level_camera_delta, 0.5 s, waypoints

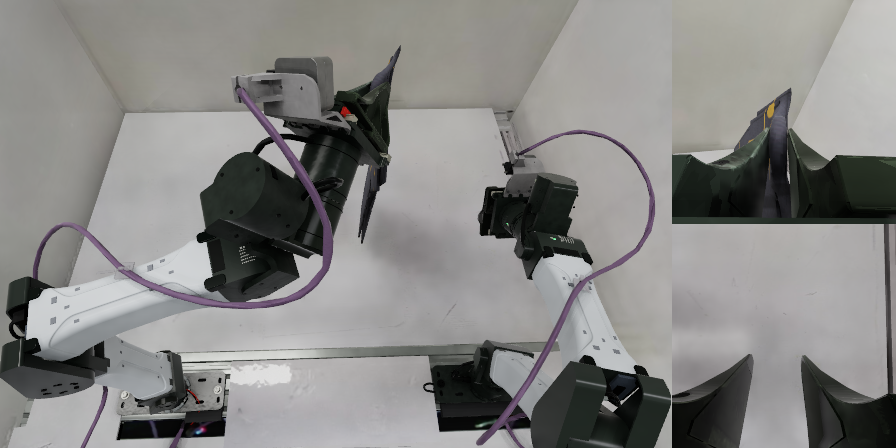R 337 699 430, -4 59 81, 100 1 5, 39. L 47 301 349, 32 -36 88, 84 -33 -44, 12. Camera 856, 1 87 50, 100 -1 0

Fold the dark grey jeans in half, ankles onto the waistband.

R501500500500501500499 L496504508500491502488
